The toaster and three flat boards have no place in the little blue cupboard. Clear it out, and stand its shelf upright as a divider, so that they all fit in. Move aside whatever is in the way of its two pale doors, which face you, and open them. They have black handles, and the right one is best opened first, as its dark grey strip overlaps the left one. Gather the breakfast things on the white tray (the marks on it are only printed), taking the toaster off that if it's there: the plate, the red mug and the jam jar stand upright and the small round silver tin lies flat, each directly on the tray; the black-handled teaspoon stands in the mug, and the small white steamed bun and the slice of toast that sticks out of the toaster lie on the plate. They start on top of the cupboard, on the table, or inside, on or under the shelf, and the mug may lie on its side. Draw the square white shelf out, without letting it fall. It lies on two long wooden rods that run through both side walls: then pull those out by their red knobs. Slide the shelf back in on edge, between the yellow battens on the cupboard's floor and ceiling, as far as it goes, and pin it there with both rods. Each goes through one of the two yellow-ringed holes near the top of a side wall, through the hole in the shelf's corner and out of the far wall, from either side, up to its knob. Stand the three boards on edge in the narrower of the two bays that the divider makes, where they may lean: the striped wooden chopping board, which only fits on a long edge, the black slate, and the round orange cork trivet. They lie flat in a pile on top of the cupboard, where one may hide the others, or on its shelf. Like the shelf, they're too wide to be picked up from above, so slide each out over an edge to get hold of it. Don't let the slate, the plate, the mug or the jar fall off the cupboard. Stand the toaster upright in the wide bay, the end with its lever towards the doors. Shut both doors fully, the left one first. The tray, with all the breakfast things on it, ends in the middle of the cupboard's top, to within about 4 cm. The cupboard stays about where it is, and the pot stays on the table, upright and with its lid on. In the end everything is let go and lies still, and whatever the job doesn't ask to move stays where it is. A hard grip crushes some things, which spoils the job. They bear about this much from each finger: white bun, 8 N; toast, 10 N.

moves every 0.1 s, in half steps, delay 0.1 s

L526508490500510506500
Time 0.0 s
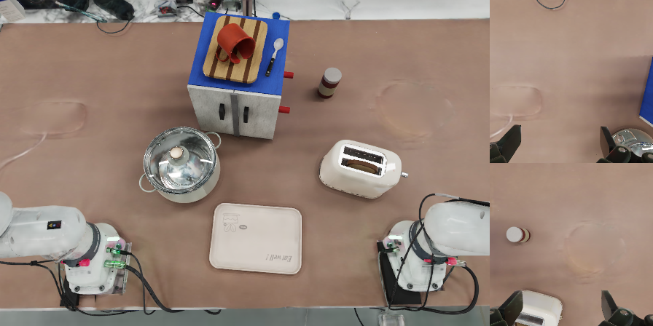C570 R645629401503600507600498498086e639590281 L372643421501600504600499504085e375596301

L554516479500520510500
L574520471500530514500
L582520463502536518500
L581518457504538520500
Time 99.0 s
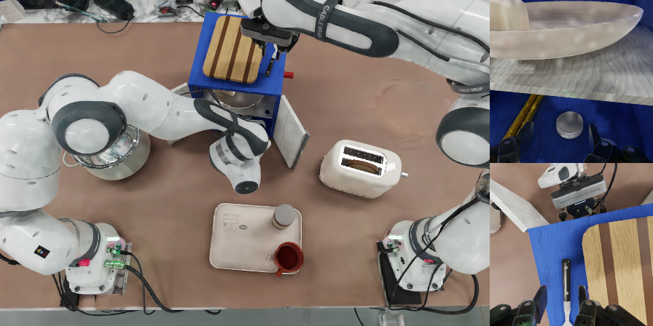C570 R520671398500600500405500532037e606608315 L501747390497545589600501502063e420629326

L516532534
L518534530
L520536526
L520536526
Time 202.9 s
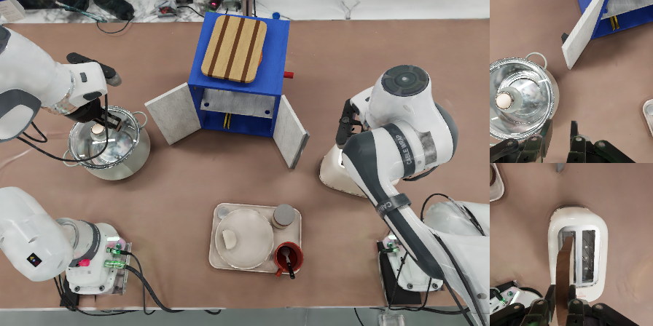C570 R586687327528596509528483594016e616625212 L417671340507599516591500459022e338610235

R394494471534496494500e512546466
R394498473530494496500e510538474
R392500471528492496500
R414500477520494500500
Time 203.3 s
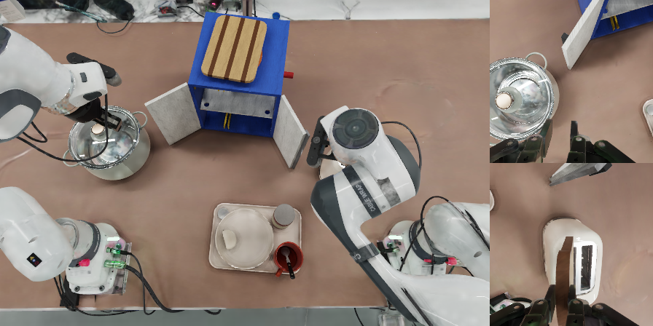C570 R573687322536590526524464590016e616632207 L417671340507599516591500459022e338610235

R412504475518492502500
R410508473518490502500
R400512467518486502500
R414512471514488504500e500514494
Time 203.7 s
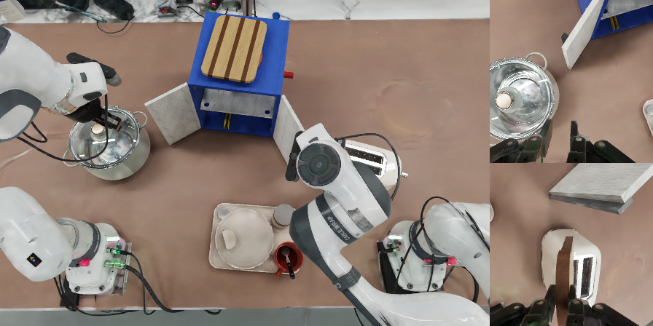C570 R563688319539585536518455587016e616636205 L417671340507599516591500459022e338610235

R414514469512486504500e500514494
R410518467510484504500
R402522463510482504500
R416518469508486506500
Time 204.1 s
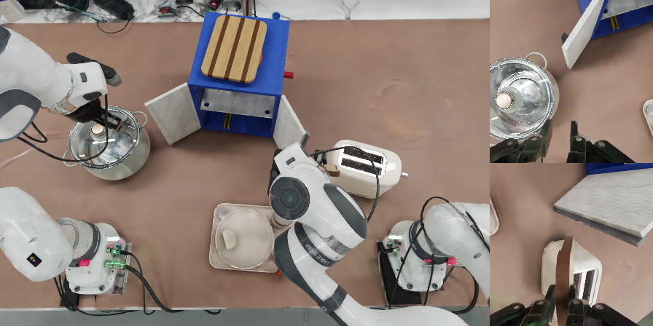C570 R553691314539581544510449585016e615638205 L417671340507599516591500459022e338610235

R412518469508484506500
R408518469508484506500
R398522465510482504500
R412516471508484506500
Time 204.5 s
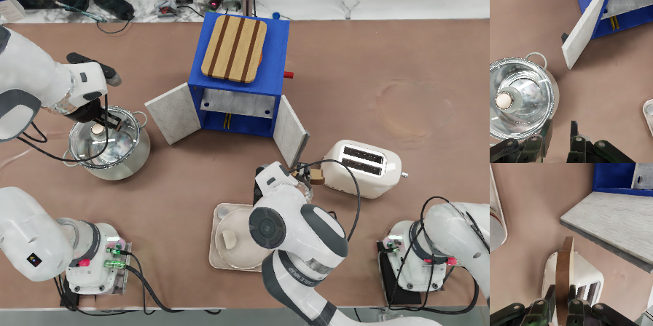C570 R543696309538578550503445583016e613641204 L417671340507599516591500459022e338610235

R410516469508484506500e482518500
R406516467508482506500
R396520461510480504500
R410512467508484506500
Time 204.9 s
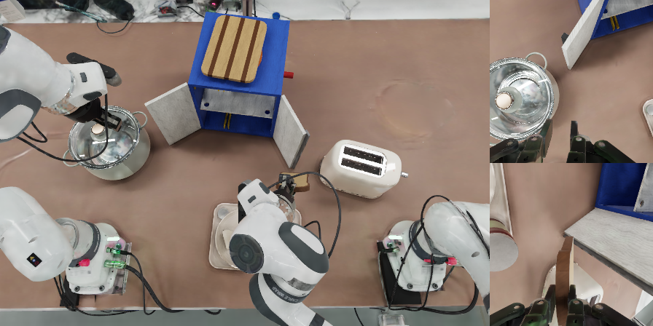C570 R533700305536574556495441581016e610644204 L417671340507599516591500459022e338610235

R408512465510484506500
R406510465510482504500
R396514459512480504500
R412508463510484506500
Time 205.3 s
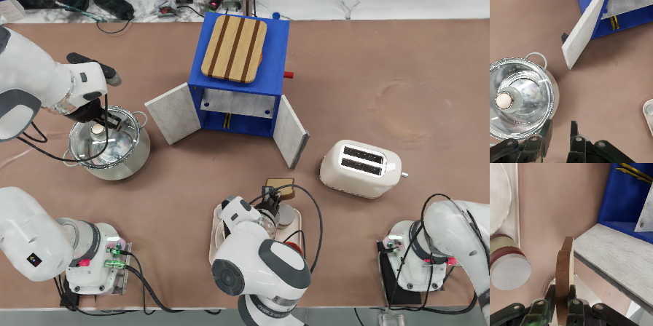C570 R523705300534571562488438578016e607647204 L417671340507599516591500459022e338610235

R416512457514484508500
R419516449518482510500
R415522439520480510500
R429512447516482510500
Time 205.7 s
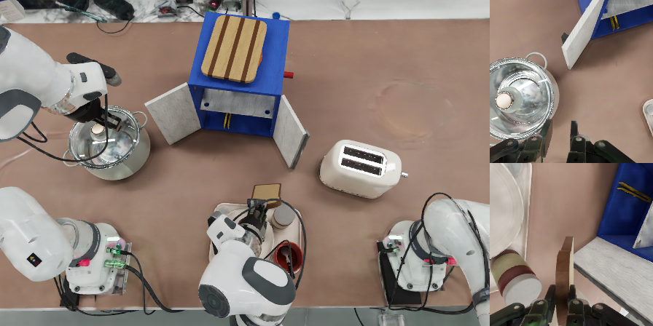C570 R515711295530567568482434573016e604653204 L417671340507599516591500459022e338610235

R443516441520482514500e522538480
R453520433522484520500
R459528420526482522500
R467512428522484520500
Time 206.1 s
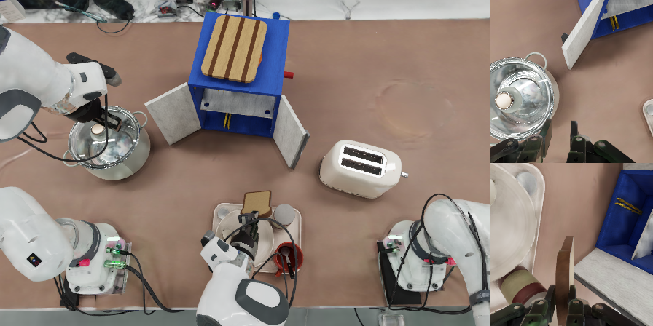C570 R510718288525561575481427566016e606660202 L417671340507599516591500459022e338610235

R477512426524484522500e558526473
R483512424526484524500e564522473
R489518420526484526500
R491510428520486524500
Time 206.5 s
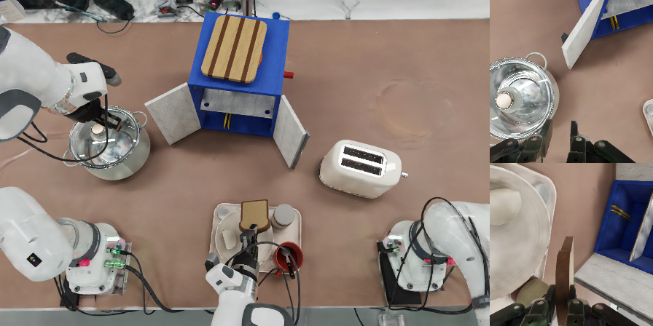C570 R510726279519552583483418555016e612665199 L417671340507599516591500459022e338610235

R493504434518486524500e556506483
R491498442518486522500e548498487
R489498446514486522500
R489496446510488518500
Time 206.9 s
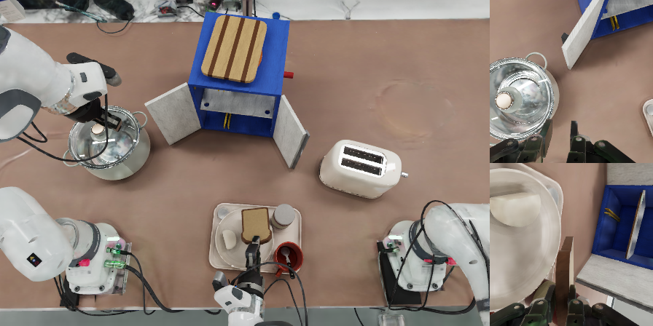C570 R512731273513544589487412546016e617669197 L417671340507599516591500459022e338610235

R489490448506488518500e532478492
R485486452506488516500e528474494
R485486452504488516500
R485490450500488514500
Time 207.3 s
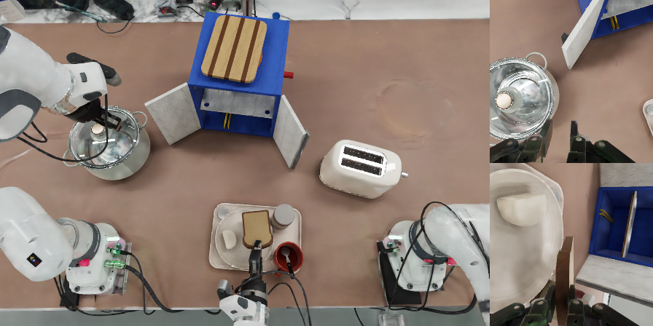C570 R513733271511539591490409540016e619670196 L417671340507599516591500459022e338610235

R485488448500488514500
R485488446500488514500e518462498
R483484450498490512500e514456498
R483484452496490512500
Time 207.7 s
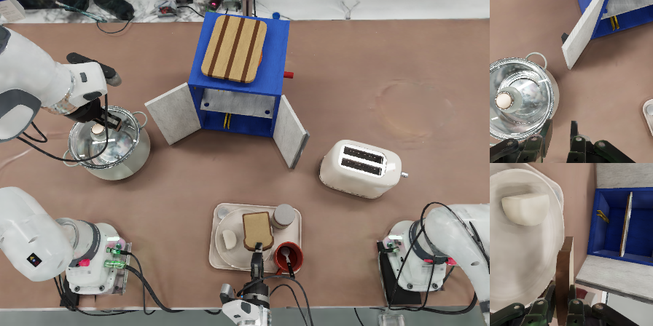C570 R514735270509536593491407536016e620670196 L417671340507599516591500459022e338610235

R483482454492492510500
R481480456490492510500
R480480458490492508500
R480480458490492508500
